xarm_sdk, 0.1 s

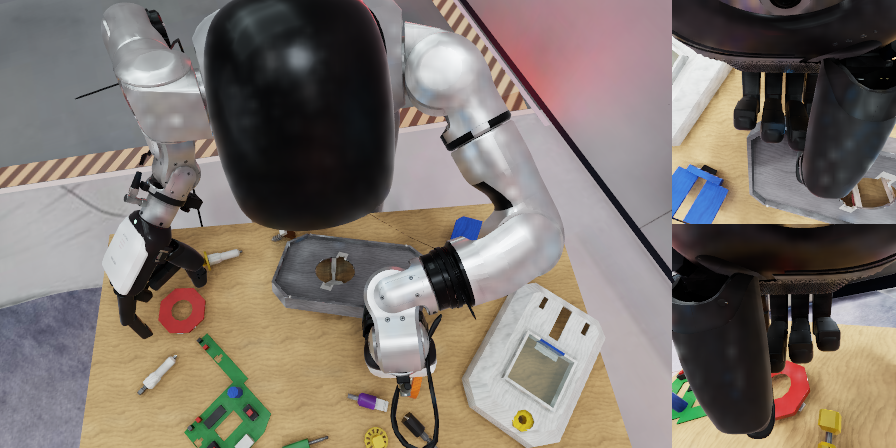R 117 -247 223, 39 32 -86, 63 -78 -1, 95, tips 11 57 192, -9 212 191, -14 78 131, -32 80 122, -51 87 115. L 159 85 262, -85 -25 -47, -48 0 87, 3, tips -58 -109 197, -68 -151 184, -50 -79 119, -66 -79 108, -83 -84 96. Camera 295 -6 895, -39 5 -92, 13 99 0
right.set_servo_cartesian([116.6, -247.4, 223.0, -179.5, -30.5, 38.6])
right.set_gripper_position(759)
right.move_thumb(10.7, 57.4, 192.3)
right.move_index(-9.1, 211.6, 190.6)
right.move_middle(-14.2, 78.1, 130.7)
right.move_ring(-31.8, 79.7, 122.0)
right.move_little(-51.4, 87.2, 115.2)
left.set_servo_cartesian([158.7, 85.5, 262.2, 118.1, -7.2, -77.3])
left.set_gripper_position(25)
left.move_thumb(-58.3, -109.0, 196.6)
left.move_index(-68.1, -150.9, 183.6)
left.move_middle(-49.6, -79.0, 118.9)
left.move_ring(-65.6, -78.6, 108.0)
left.move_little(-83.3, -83.6, 95.9)

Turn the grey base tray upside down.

right.set_gripper_position(813)
right.move_thumb(10.7, 57.8, 192.6)
right.move_index(-9.1, 211.2, 190.8)
right.move_ring(-31.7, 79.7, 121.9)
left.set_servo_cartesian([165.6, 84.7, 264.3, 118.9, -7.2, -76.5])
left.set_gripper_position(0)
left.move_thumb(-58.2, -108.3, 196.6)
